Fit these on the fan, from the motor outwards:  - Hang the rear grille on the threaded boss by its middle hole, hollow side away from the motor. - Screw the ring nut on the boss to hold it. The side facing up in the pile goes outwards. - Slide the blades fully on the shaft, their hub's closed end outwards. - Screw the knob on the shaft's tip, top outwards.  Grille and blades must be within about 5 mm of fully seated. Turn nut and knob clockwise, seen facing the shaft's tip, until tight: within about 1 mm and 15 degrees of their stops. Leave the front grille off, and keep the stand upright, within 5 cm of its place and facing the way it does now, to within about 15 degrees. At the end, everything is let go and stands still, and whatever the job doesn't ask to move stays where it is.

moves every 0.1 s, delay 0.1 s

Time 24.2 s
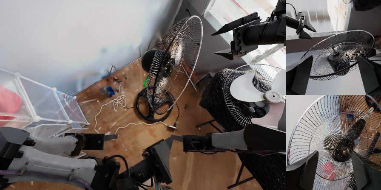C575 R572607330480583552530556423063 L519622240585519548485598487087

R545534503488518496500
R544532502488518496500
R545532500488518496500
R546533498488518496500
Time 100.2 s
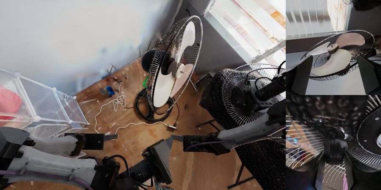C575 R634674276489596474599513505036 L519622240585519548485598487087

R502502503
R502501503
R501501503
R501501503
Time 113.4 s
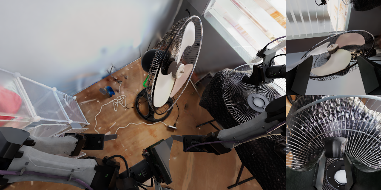C575 R636662316478593529593510536035 L519622240585519548485598487087

R522515479467511489490
R523513480468511488490
R523511479468511488490
R522511477468510488490
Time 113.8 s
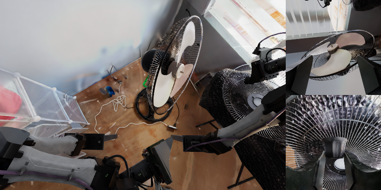C575 R641663316490599507596508525035 L519622240585519548485598487087

R521511477468510488490
R518513476470508490490
R515514477473507491490
R512517477478505494490
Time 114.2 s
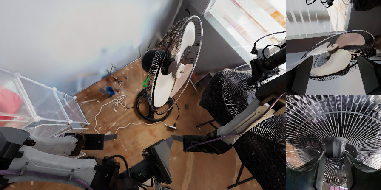C575 R644665315498599487599504517035 L519622240585519548485598487087

R511518479483503495490
R510517483487502496490
R510519486489501497490
R509522487490500498490
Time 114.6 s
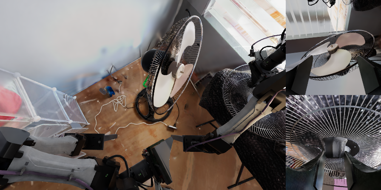C575 R645666313500598480599502513035 L519622240585519548485598487087

R508523487490500499490
R508524487491500499490
R509524489491500498490
R510523490492500498490
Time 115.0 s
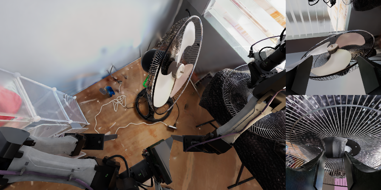C575 R645667312499598478599503513035 L519622240585519548485598487087

R511521492493500497490
R511520492493500497490
R511520492493500497490
R512520493493499497490
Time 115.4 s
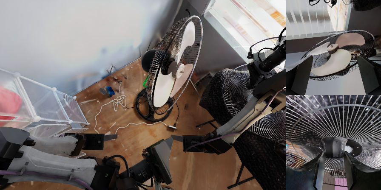C575 R644667311499597478599504513035 L519622240585519548485598487087

R512519493493499497490
R511518494494499498490
R508511495497500498490
R506503498
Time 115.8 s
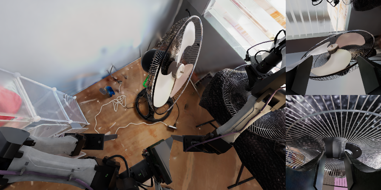C575 R646673310500596472599504513035 L519622240585519548485598487087

R504498499
R502496500
R501497500
R501497500
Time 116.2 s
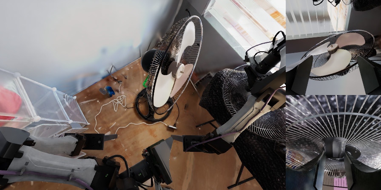C575 R647673309502596471599502513035 L519622240585519548485598487087

R501497500
R500497500
R500497500
R500497500
R500497500
R501497500
R500497500500500500524
R500497501500500500524
R500497501501500500521
R500497501
R499497501
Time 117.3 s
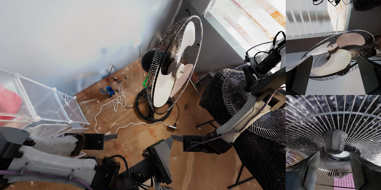C575 R647673309502596471599502513058 L519622240585519548485598487087

R499497501
R499497501
R499497502502500500500
R499497502504500500500
R498497504510500500500
R497498506515499499500
R498499508519499499500
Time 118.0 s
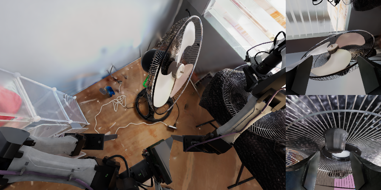C575 R645672308501597475599502513058 L519622240585519548485598487087

R501501513522499498500
R503504515519499498500
R503506516516499498500
R503507515511499499500
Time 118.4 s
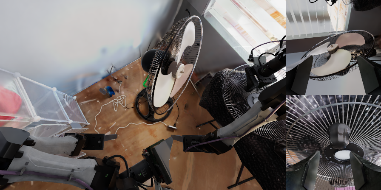C575 R645670309503600491599498513058 L519622240585519548485598487087

R502507511507499500500
R502505508505499500500
R501504506503499500500
R501504504
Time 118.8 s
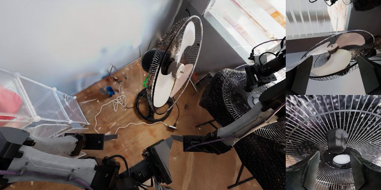C575 R645671311503600496599498514058 L519622240585519548485598487087

R501503503
R500503501
hold
hold
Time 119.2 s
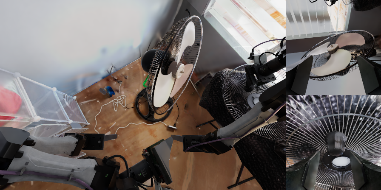C575 R645672312503600497599498514058 L519622240585519548485598487087

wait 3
R501504501
R502508501
R502510502501500500500
R501512501
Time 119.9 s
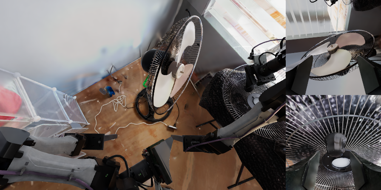C575 R646672313503600498599497514058 L519622240585519548485598487087

R501514500
R501512501
R501511501
R501511501
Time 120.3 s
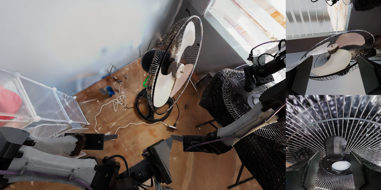C575 R646674313504600499599497514058 L519622240585519548485598487087

R500511500
R500511500
R499511499
R499510499
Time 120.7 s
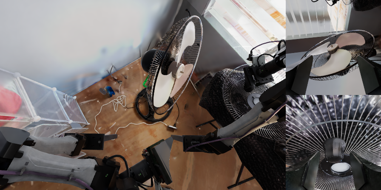C575 R646675313504600500599496514058 L519622240585519548485598487087

R499510499498500502460
R499509499498500502460
R499508499498500502460
R499508499498500502466
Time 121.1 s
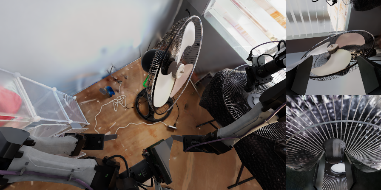C575 R646675313504600500599496514035 L519622240585519548485598487087

R499508499498500502466
R499508499498500502466
R499507499
R499507499
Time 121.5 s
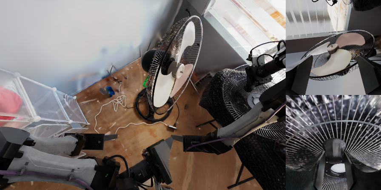C575 R646675313504600499599496514035 L519622240585519548485598487087

R499506499
R499505499
R499505499
R499504499
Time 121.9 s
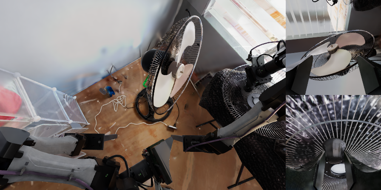C575 R646676313503600499599497514035 L519622240585519548485598487087

R499504499
R499504499
R499504499
R499504499
R499504499
R499504499
R499504499
R499504499
R499500499
R499496499
R498489499
R498482499
R498479498
